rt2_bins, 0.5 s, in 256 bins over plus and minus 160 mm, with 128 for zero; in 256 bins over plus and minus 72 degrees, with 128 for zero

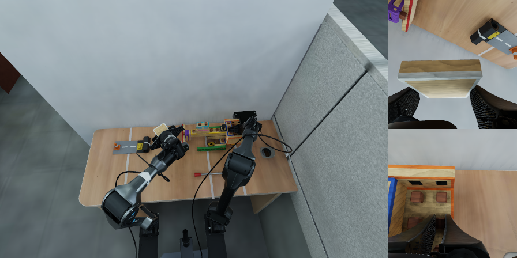R 431 -322 108, 50 -1 -86, 2 -100 2, 13. L 334 77 241, 71 30 -63, -51 84 -18, 63. Camera -173 -37 1026, 56 -3 -83, -4 -100 0

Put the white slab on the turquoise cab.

0 128 128 128 128 128 128 255 167 41 117 136 130 98 198
